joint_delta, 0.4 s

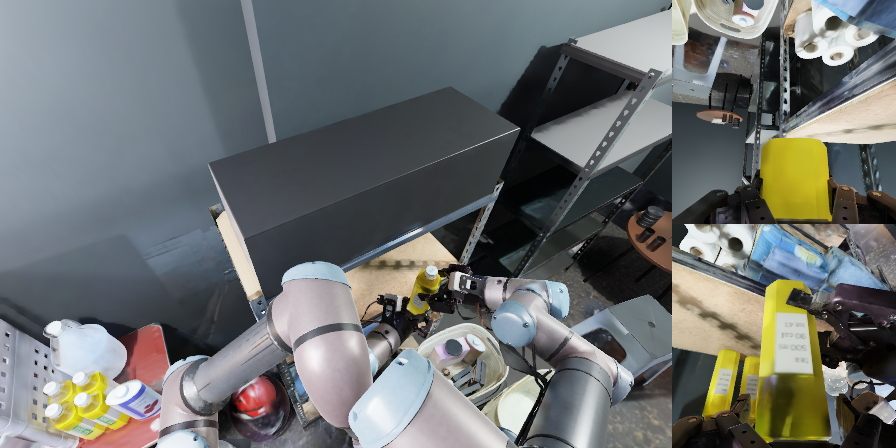R joints 41 -113 142 -98 -36 -115, 404 -239 191, 48 69 -54, -82 57 0, 82. L joints 13 -43 124 -239 -58 -12, 404 -242 83, 69 -65 -31, 69 73 0, 55. Camera -80 -4 989, 66 1 -75, -1 -100 -2

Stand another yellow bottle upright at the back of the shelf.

R471517536500544453499 L500500500500500500461
